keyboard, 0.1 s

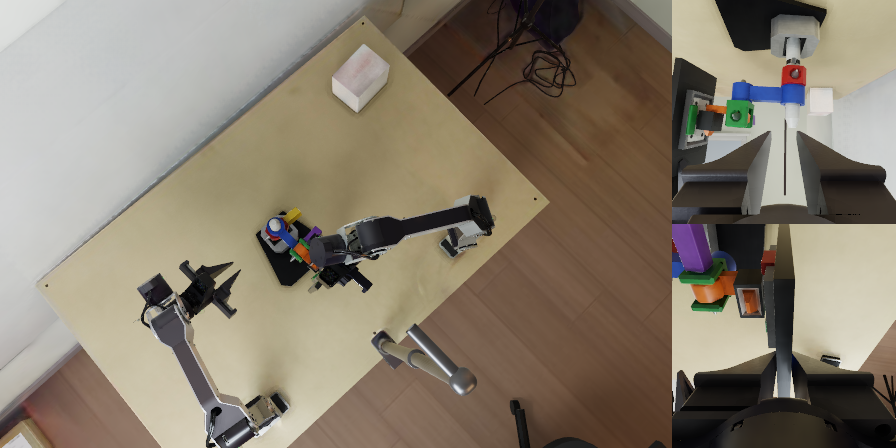R -21 1238 117, -37 89 -28, 75 11 -65, 11. L -239 1284 138, 60 51 62, -72 1 69, 23. Camera 1495, 0 98 19, 100 0 0

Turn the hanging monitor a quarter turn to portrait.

R> a1 s1 i1 l1 x11
